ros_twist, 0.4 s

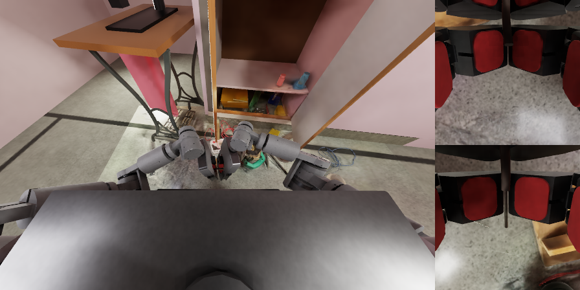R 444 -13 115, -3 21 -98, 99 17 1, 1. L 435 24 136, 3 -20 -98, -99 -12 -1, 2. Base. Camera 139 1 931, 54 0 -84, 0 -100 0

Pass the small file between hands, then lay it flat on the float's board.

right_twist: {linear: {x: -0.001, y: 0.003, z: 0.002}, angular: {x: 0.00, y: 0.00, z: 0.00}}
right_gripper: {position: 0.000}
left_twist: {linear: {x: 0.000, y: -0.001, z: -0.003}, angular: {x: -0.01, y: 0.00, z: 0.00}}
left_gripper: {position: 0.000}
cmd_vel: {linear: {x: 0.000, y: 0.000}, angular: {z: 0.000}}
